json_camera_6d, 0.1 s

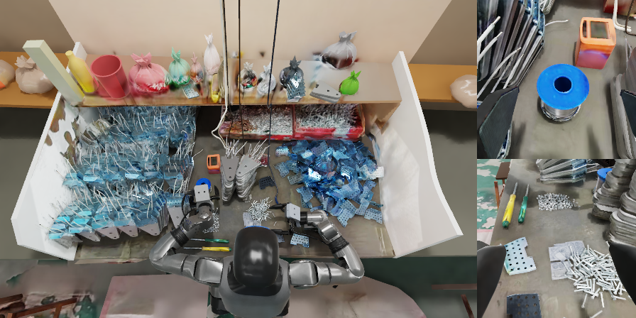R 123 222 1060, -95 9 31, 8 -87 48, 81. L -137 120 1134, -14 -56 82, 99 -14 7, 82. Camera 1157, 0 -47 -88
{"right": {"position": [0.123, 0.222, 1.060], "rotation": [-0.312, -0.478, -0.821, 0.077, -0.874, 0.480], "gripper": 0.081}, "left": {"position": [-0.137, 0.120, 1.134], "rotation": [-0.080, -0.818, -0.569, 0.987, -0.144, 0.067], "gripper": 0.082}}

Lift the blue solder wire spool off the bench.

{"right": {"position": [0.123, 0.222, 1.060], "rotation": [-0.312, -0.478, -0.821, 0.076, -0.874, 0.480], "gripper": 0.082}, "left": {"position": [-0.137, 0.119, 1.137], "rotation": [-0.082, -0.826, -0.558, 0.986, -0.149, 0.075], "gripper": 0.082}}
